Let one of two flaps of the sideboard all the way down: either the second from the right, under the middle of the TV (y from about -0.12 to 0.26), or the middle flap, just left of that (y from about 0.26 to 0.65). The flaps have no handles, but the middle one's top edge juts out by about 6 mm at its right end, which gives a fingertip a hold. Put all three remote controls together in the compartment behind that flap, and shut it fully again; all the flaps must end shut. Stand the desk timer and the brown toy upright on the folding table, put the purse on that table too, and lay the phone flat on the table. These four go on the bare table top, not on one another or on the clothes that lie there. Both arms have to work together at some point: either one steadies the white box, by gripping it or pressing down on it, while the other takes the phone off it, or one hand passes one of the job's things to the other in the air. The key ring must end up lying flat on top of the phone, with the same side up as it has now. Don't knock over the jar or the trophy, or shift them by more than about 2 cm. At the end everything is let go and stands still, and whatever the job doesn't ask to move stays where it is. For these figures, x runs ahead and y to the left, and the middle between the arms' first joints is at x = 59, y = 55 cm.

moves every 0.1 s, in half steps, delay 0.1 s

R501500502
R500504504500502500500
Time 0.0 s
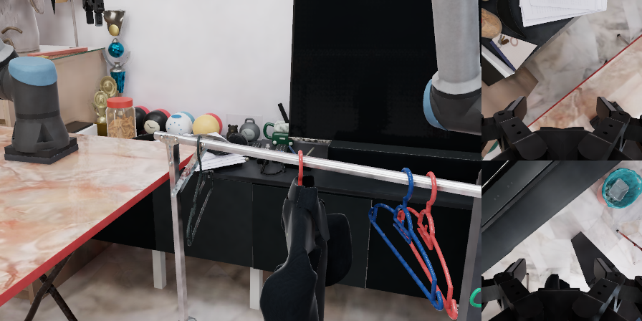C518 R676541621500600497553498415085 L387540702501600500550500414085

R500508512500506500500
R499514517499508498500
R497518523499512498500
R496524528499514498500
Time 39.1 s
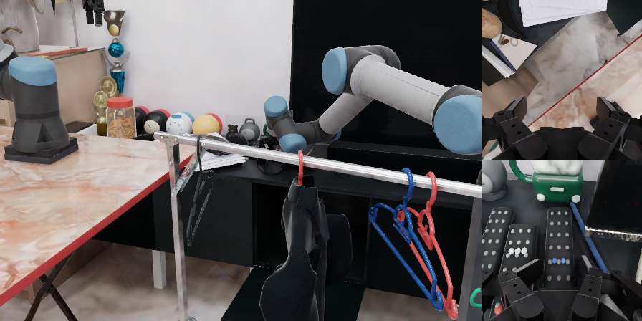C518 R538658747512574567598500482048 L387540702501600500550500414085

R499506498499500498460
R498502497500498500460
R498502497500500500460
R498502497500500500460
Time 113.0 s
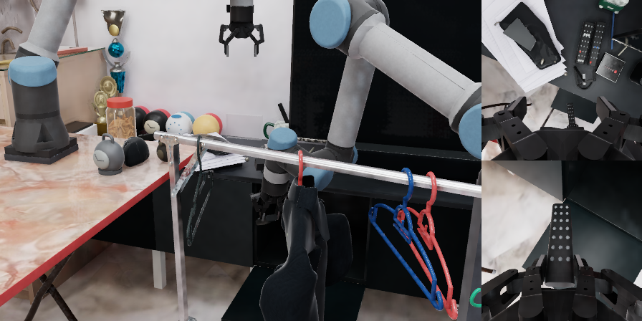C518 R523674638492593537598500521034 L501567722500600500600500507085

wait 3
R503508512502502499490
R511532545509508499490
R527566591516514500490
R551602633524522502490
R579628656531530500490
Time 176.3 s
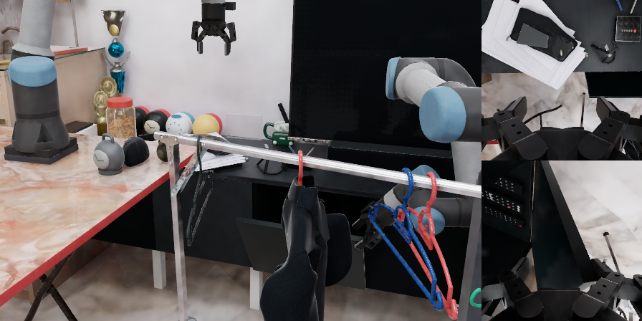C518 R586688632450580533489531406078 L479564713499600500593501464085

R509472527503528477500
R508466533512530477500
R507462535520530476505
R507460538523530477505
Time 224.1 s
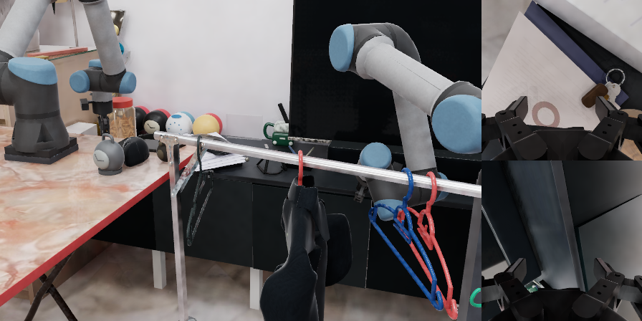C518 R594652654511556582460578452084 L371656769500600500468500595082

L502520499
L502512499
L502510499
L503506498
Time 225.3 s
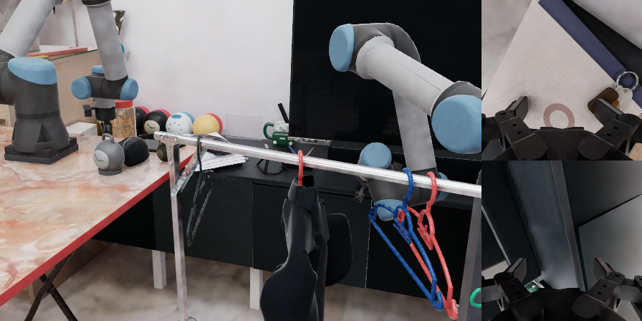C518 R594652654511556582460578452084 L376659762500600500468500595082

L523496472
L524496474
L526498473
L517498482
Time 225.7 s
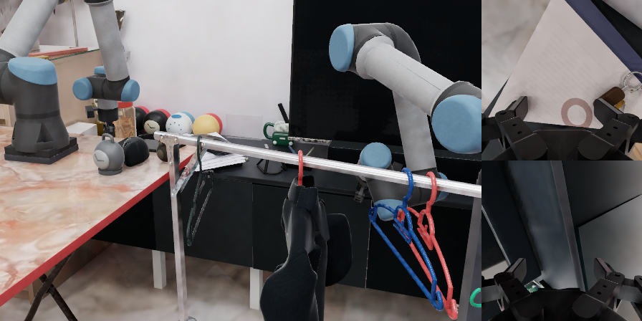C518 R594652654511556582460578452084 L379659758500600500468500595082

L509496492
L500474504500492500500
L498450508500484500500
L492452517500470500500
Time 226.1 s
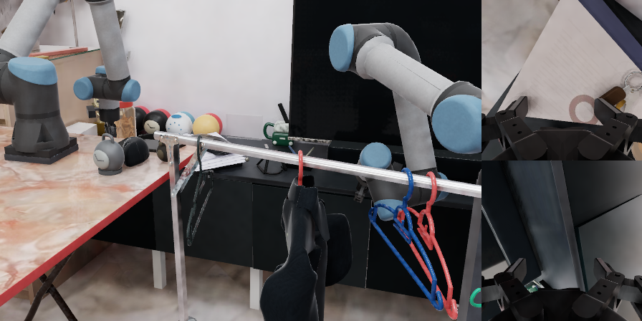C518 R594652654511556582460578452084 L380656757499600500464500593082

L488468523500464500500
L491486520500470500500
L492486517500474500500
L490486518502474499500
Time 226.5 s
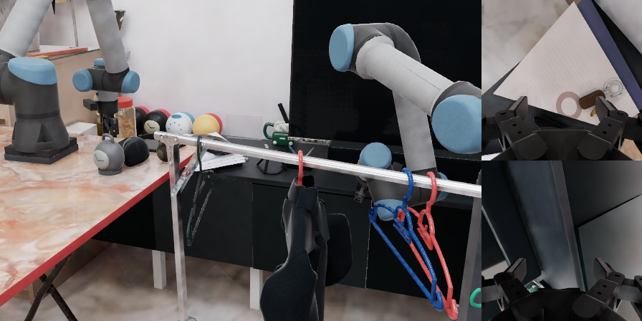C518 R594652654511556582460578452084 L378652760499600499447500585082

L489486521502470499500
L491486520502472499494
L493486519500476500494
L492486517500478500495
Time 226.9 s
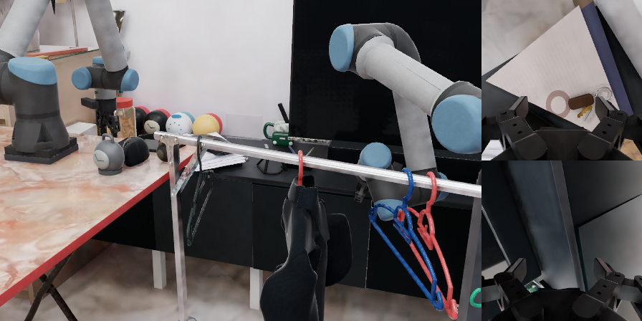C518 R594652654511556582460578452084 L376650763500600500433500574076

L493488516500480500500
L496490509500486500500
L497490511502488499500
L496490509502488499500
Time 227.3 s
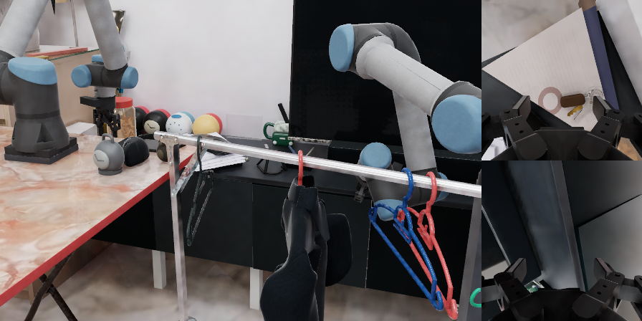C518 R594652654511556582460578452084 L375649765500600499426500567076

L496490512502484499500
L497490511500486500500
L497490511500488500500
L497490511500488500500
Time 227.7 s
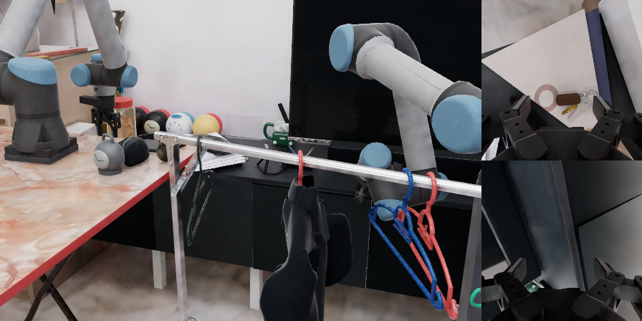C518 R594652654511556582460578452084 L374649766500600499420500560076

L496490509502490499500
L498492508502492499500
L499492505502494499500
L500492507500494500500
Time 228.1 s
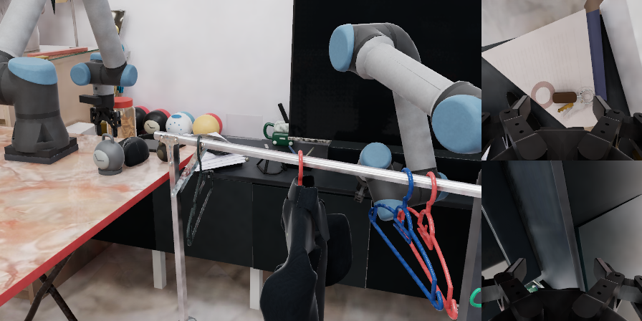C518 R594652654511556582460578452084 L373648768500600499417500556076

L497492507500492500500
L497492507500492500500
L497494507500492500500
L500492507500494500500
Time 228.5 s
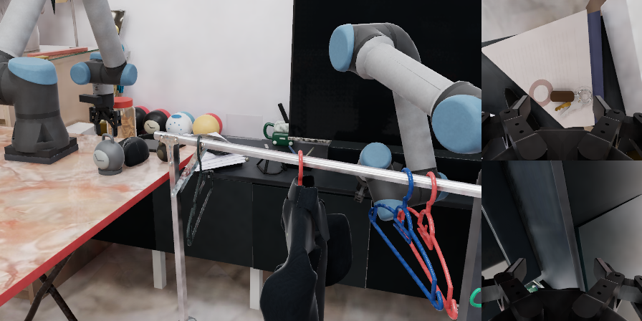C518 R594652654511556582460578452084 L373647768500600499414500552076

L498492508502494499500
L499494505502494499500
L497494507500492500500
L499494505500492500500
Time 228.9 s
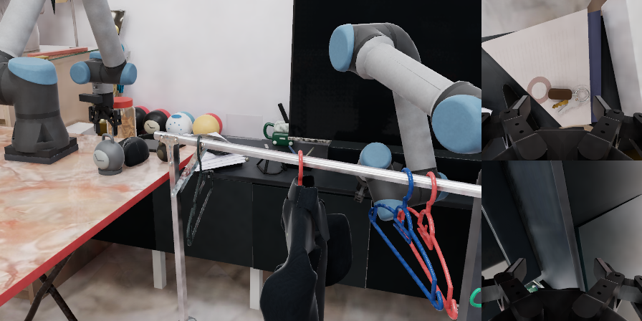C518 R594652654511556582460578452084 L372647769500600499413500549076

L497494507500492500500
L499494505
L498494504
L499496503
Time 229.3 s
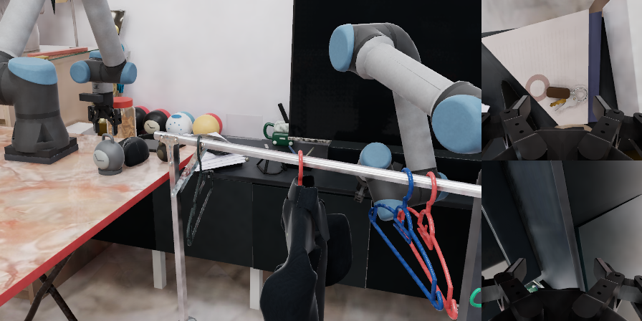C518 R594652654511556582460578452084 L372647770500600499411500546076

L501496502
L501496502
L501496502
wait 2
L501500502
L501502502
L499504503
L498506501
L498508501500502500500
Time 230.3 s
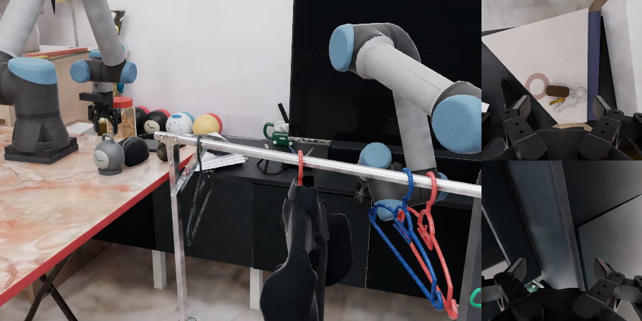C518 R594652654511556582460578452084 L372646770500600500411500545076

L500510500
L498510501
L498510501500502500500
L498510501
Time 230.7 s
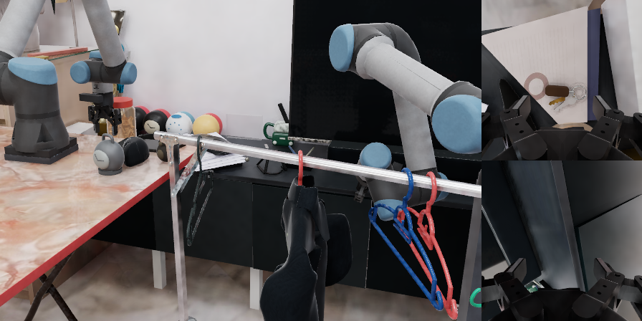C518 R594652654511556582460578452084 L372647771500600500411500546076

L497512499
L497512499498502501500
L497512499
L498512501
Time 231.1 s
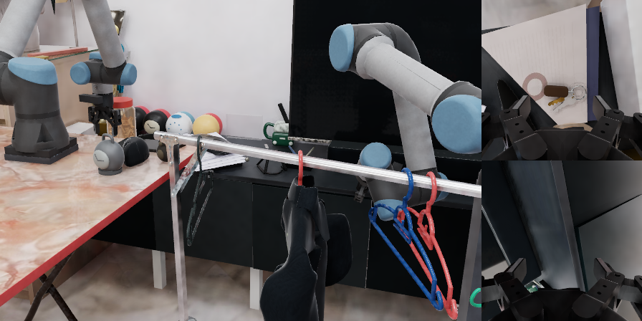C518 R594652654511556582460578452084 L372648771500600500412500548076

L497512499500502500500
L498510501
L497510499
L497512499
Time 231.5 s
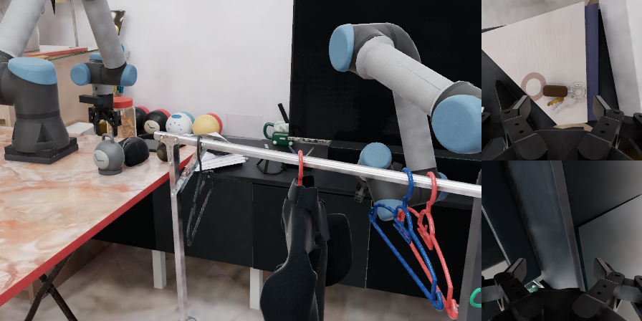C518 R594652654511556582460578452084 L372649772500600500413500548076

L497512499498502501500
L497512499
L497512499500504500500
L497512499
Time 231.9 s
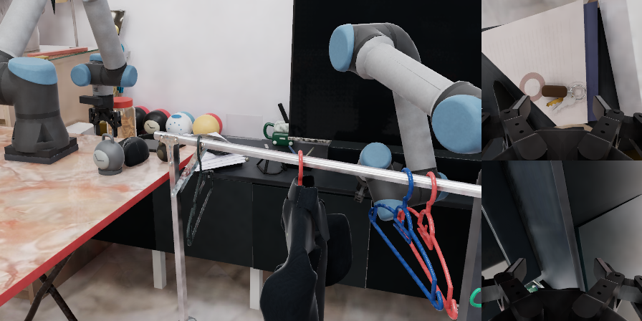C518 R594652654511556582460578452084 L372650772500600500413500549076

L497512499
L496512498
L497512499
L497512499498502501500
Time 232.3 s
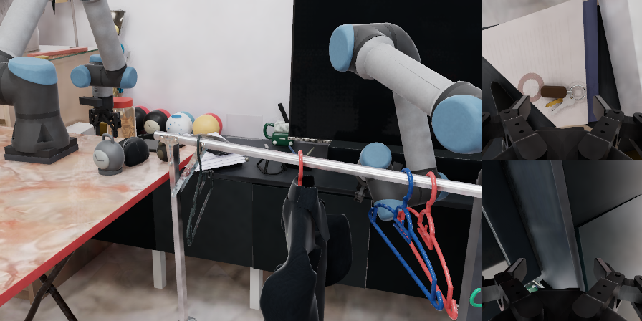C518 R594652654511556582460578452084 L371651772500600500413500550076

L497512499
L497512499
L497512499500502500500
L497512499
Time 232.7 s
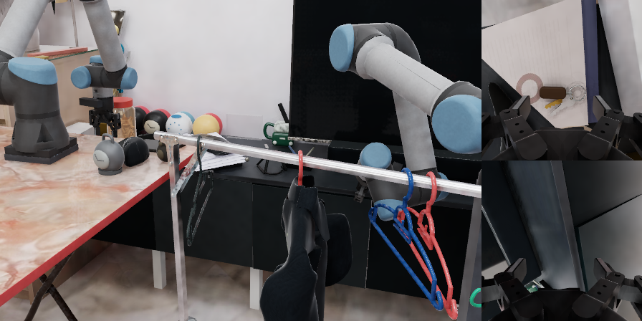C518 R594652654511556582460578452084 L371652772500600500414500551076

L497510499
L497512499498502501500
L497510499
L496510498
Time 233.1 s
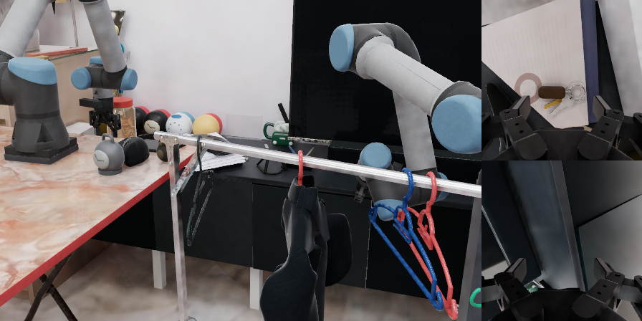C518 R594652654511556582460578452084 L371653773500600500415500552076

L498510497
L498512497
L499510498
L499510498
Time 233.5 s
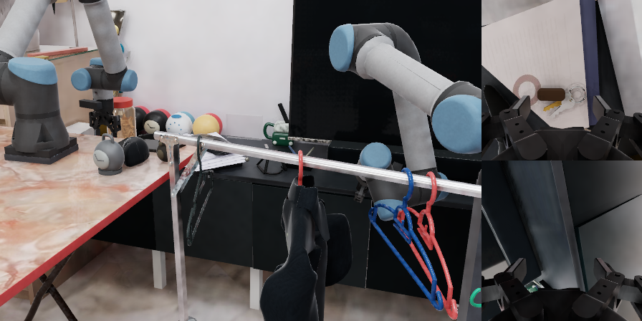C518 R594652654511556582460578452084 L371654773500600500415500552076

L499510498
L500510500
L500508500
L500508500
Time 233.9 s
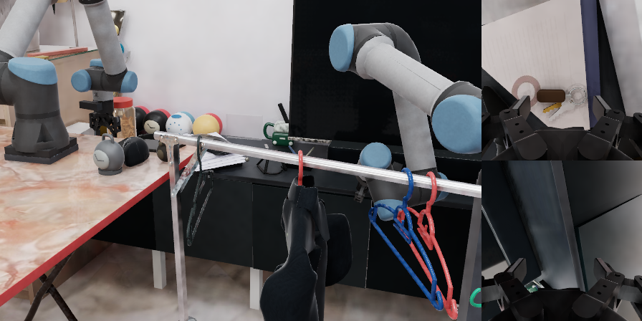C518 R594652654511556582460578452084 L371655773500600500415500552076

L499508498
L499510498
L499510498
L499510498
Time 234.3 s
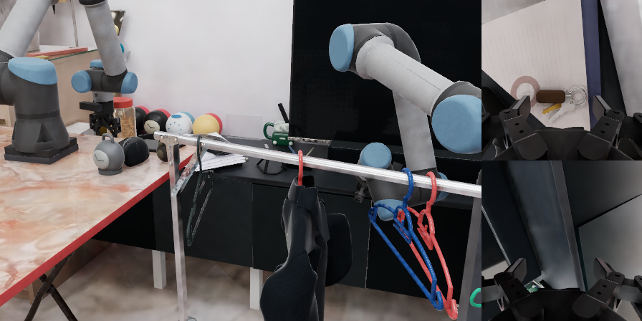C518 R594652654511556582460578452084 L371656773500600500415500552076

L500508500
L500508500
L500508500
L499508498
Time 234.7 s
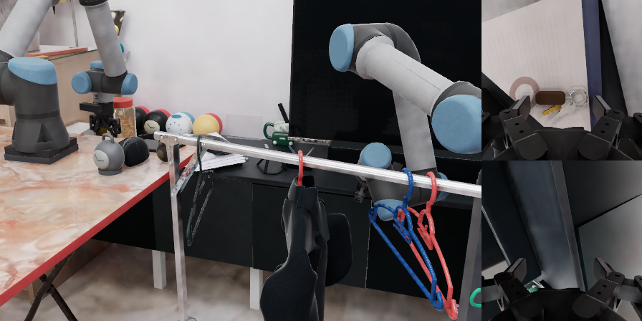C518 R594652654511556582460578452084 L371657773500600500415500552076

L500508500
L500508500
L499508498
L499506498
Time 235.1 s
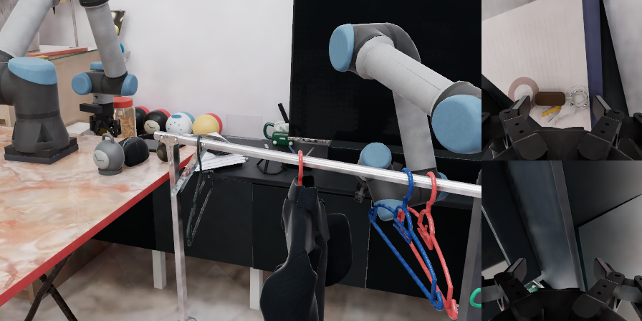C518 R594652654511556582460578452084 L371657773500600500415500552076

L499506498
L499506498
L499508498
L500506500
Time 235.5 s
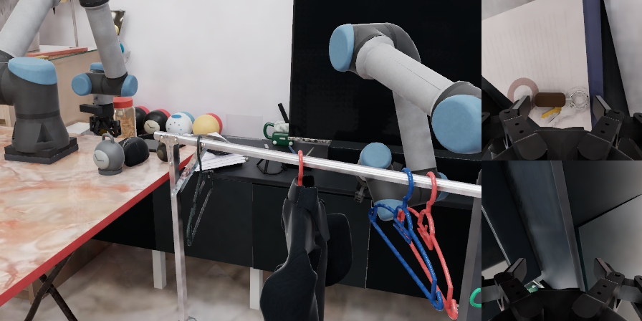C518 R594652654511556582460578452084 L371658772500600500415500552076

L500504500
L500504500
L500504500
L500504500
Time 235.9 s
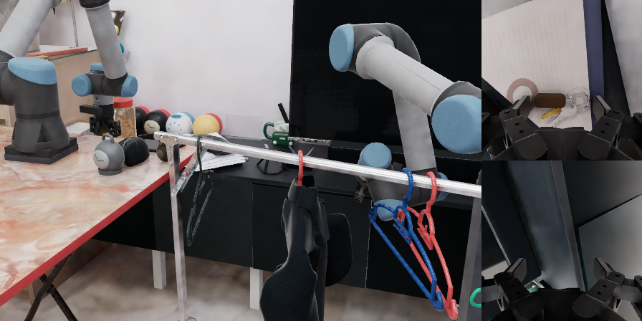C518 R594652654511556582460578452084 L371659772500600500415500552076

L500504500
L500504500
L500504500
L500500500
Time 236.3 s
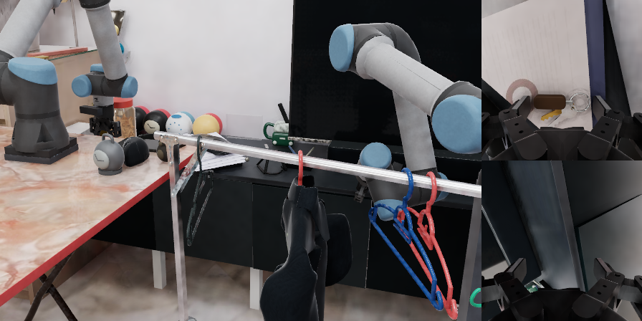C518 R594652654511556582460578452084 L371659773500600500415500552076

hold
L500498500
hold
L500492500
L500486500
L500486500
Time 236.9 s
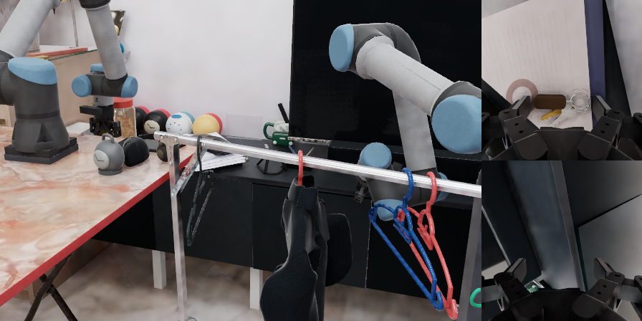C518 R594652654511556582460578452084 L371658772500600499415500552076

L500492500
L500496500500500500474
L500496500500500500474
L500496500500500500475
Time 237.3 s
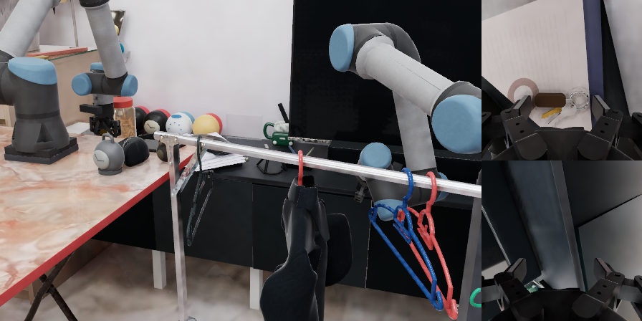C518 R594652654511556582460578452084 L371658772500600499415500552062

L500498500502500499488
L500498500500500500487
L500498500500500500487
hold
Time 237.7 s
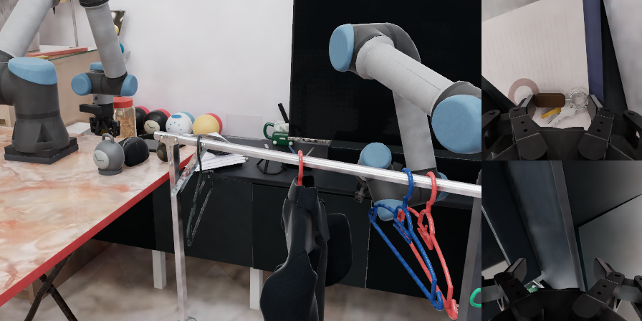C518 R594652654511556582460578452084 L371658772500600499415500552062

hold
hold
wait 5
L501464495
L503426489
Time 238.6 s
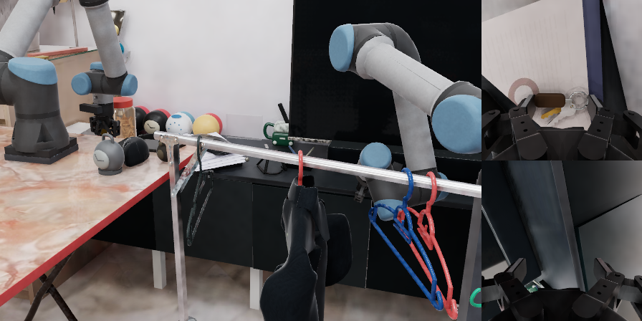C518 R594652654511556582460578452084 L371656772500600499415500552062

L515396467
L526394451
L539398434
L543402432
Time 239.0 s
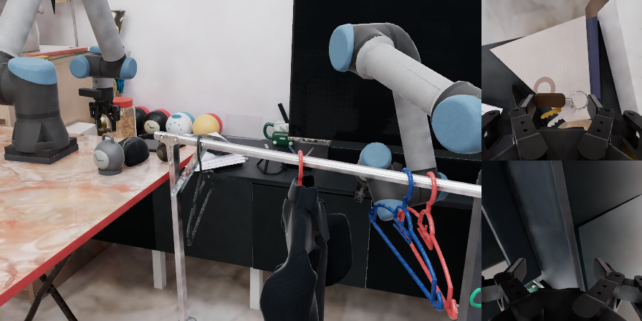C518 R594652654511556582460578452084 L375637765500600500415500552062

L547404427
L545404428
L546404425
L544406426
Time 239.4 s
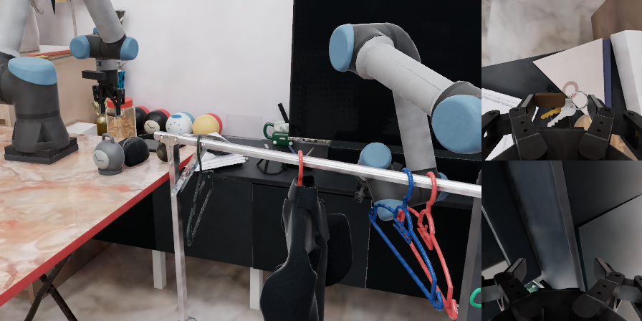C518 R594652654511556582460578452084 L383619752500600500415500552062

L543410429
L541414433
L525448457
L512478481
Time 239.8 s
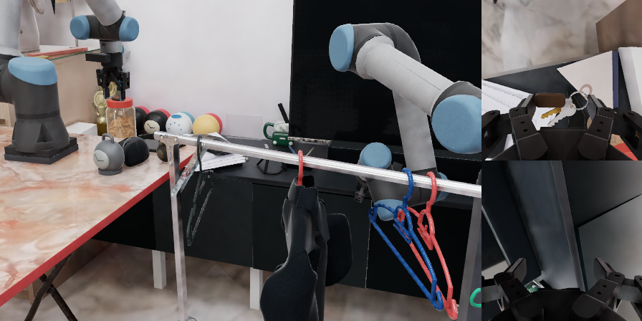C518 R594652654511556582460578452084 L390603740500600500415500552062

L501504497
L501504497
L499504498
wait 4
L507500496
L525498483
L551496464
L576494444
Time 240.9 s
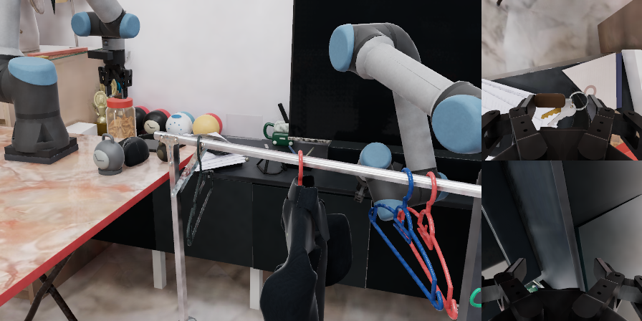C518 R594652654511556582460578452084 L394604737500600499415500552062

L595492426502498499490
L606490405502496499490
L609490387
L609492371500496500490
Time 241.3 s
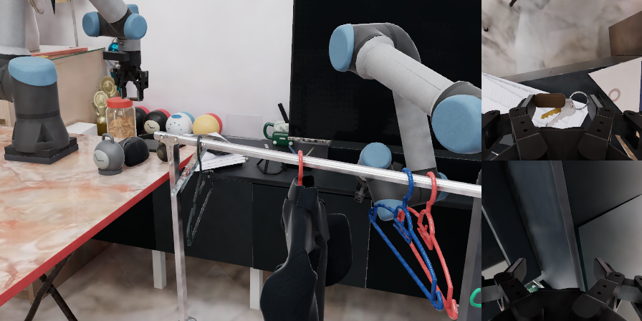C518 R594652654511556582460578452084 L413602721500600500414500551062

L602494356500496500490
L591496346500494500490
L574498340502494499490
L558500341
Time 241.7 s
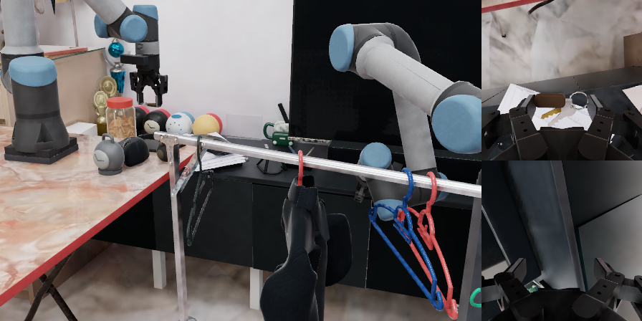C518 R594652654511556582460578452084 L430602693499600500412500548062

L543502343500494500490
L527504352
L512508362500494500490
L500510376
